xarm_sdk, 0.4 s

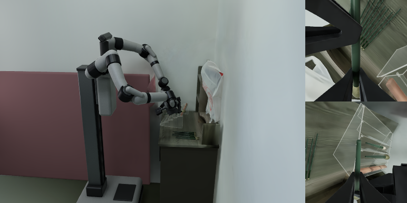R 439 -23 150, 5 68 -73, -38 69 61, 7. L 493 15 145, 48 -44 -75, -37 68 -64, 8. Camera 463 -1760 865, -8 94 -34, 100 9 0
right.set_servo_cartesian([439.3, -22.6, 149.6, 140.0, 17.1, -164.7])
right.set_gripper_position(64)
left.set_servo_cartesian([492.8, 14.6, 144.6, -139.9, 9.5, -143.7])
left.set_gripper_position(80)

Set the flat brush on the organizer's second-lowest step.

right.set_servo_cartesian([438.8, -21.7, 149.0, 139.9, 16.7, -164.2])
right.set_gripper_position(206)
left.set_servo_cartesian([494.4, 15.9, 144.8, -139.9, 9.5, -143.7])
left.set_gripper_position(0)
